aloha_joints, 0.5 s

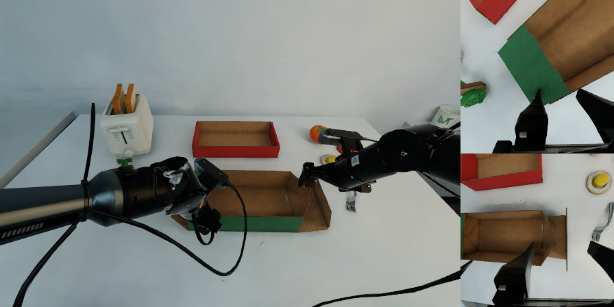R joints 16 78 -54 0 44 17, 311 -205 140, 40 12 -91, -1 -99 -13, 99. L joints -47 90 -56 23 48 -25, 264 101 87, 35 2 -94, -57 -79 -23, 66. Camera 15 32 512, 73 -2 -68, -1 -100 2
[-0.813, 1.568, -0.972, 0.397, 0.832, -0.432, 0.66, 0.283, 1.369, -0.949, 0.004, 0.773, 0.296, 0.99]

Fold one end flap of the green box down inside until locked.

[-0.816, 1.590, -0.983, 0.392, 0.835, -0.429, 0.65, 0.117, 1.491, -0.928, 0.314, 0.742, -0.044, 1.00]
